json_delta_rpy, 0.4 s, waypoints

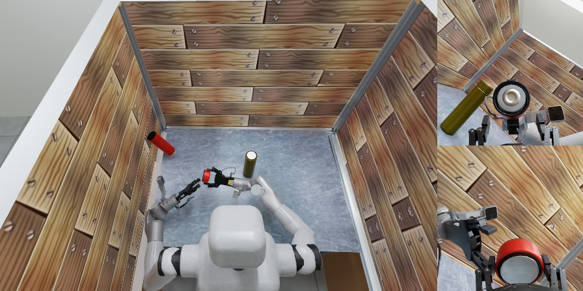R 412 109 243, 15 96 24, 66 -27 70, 68. L 388 165 219, 42 -82 39, -74 -6 67, 69. Camera -104 47 1302, 56 0 -83, -3 -100 -2

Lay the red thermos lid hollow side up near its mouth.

{"right": {"position": {"x": 1.0, "y": -0.5, "z": -1.1}, "rotation": {"roll": -0.1, "pitch": 0.0, "yaw": -0.1}, "grip": 0.61}, "left": {"position": {"x": 24.7, "y": -41.5, "z": 19.2}, "rotation": {"roll": 0.4, "pitch": 0.2, "yaw": -0.3}, "grip": 1.00}}
